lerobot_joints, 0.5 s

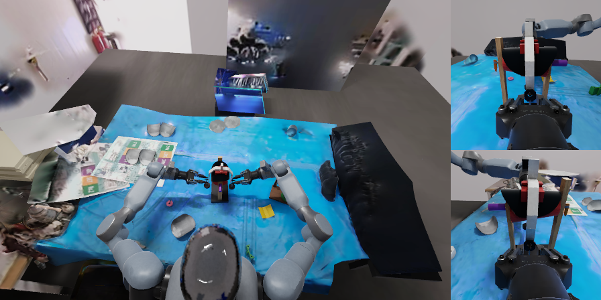R joints 0 52 -29 63 35 -5 -75, 561 -62 160, -5 86 -52, 100 5 -1, 28. L joints 12 -45 17 -68 -40 4 72, 551 99 169, 7 -93 -36, -100 -8 1, 28. Camera -56 -20 1242, 62 1 -79, 6 -100 3
{"right_j1.pos": -0.3, "right_j2.pos": 52.2, "right_j3.pos": -29.4, "right_j4.pos": 62.7, "right_j5.pos": 35.0, "right_j6.pos": -4.9, "right_j7.pos": -74.6, "right_grip.pos": 27, "left_j1.pos": 12.4, "left_j2.pos": -45.1, "left_j3.pos": 17.2, "left_j4.pos": -68.5, "left_j5.pos": -39.6, "left_j6.pos": 4.2, "left_j7.pos": 72.2, "left_grip.pos": 27}

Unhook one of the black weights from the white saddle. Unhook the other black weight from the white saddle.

{"right_j1.pos": -1.5, "right_j2.pos": 46.1, "right_j3.pos": -30.9, "right_j4.pos": 64.5, "right_j5.pos": 38.9, "right_j6.pos": -3.6, "right_j7.pos": -70.5, "right_grip.pos": 16, "left_j1.pos": 12.5, "left_j2.pos": -42.2, "left_j3.pos": 17.7, "left_j4.pos": -65.3, "left_j5.pos": -42.1, "left_j6.pos": 0.4, "left_j7.pos": 75.1, "left_grip.pos": 17}
